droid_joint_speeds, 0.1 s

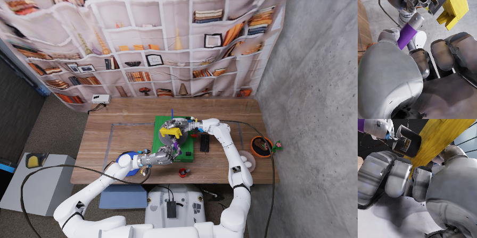R joints -12 -32 -32 -81 67 -48 54, 504 34 433, -62 61 50, -27 -76 59, 14, tips -46 -151 229, -44 -172 228, -19 -137 132, 1 -142 128, 18 -151 119. L joints 37 70 43 -129 104 10 42, 436 -13 335, 87 -49 0, -38 -69 62, 19, tips -76 150 220, -77 180 221, -42 139 132, -21 145 131, -2 149 119. Camera 58 -13 1304, 49 -2 -87, -1 -100 1

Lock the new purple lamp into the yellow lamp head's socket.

[0.00, 0.00, 0.00, 0.00, 0.00, 0.00, 0.00, 1.00, 0.000, 0.000, 0.000, 0.000, 0.000, 0.000, 0.000, 0.000, 0.000, 0.000, 0.000, 0.000, 0.000, 0.000, 0.000, -0.06, 0.03, -0.04, 0.00, -0.11, -0.05, 0.03, 1.00, 0.000, 0.000, 0.000, 0.000, 0.000, 0.000, 0.000, 0.000, 0.000, 0.000, 0.000, 0.000, 0.000, 0.000, 0.000]
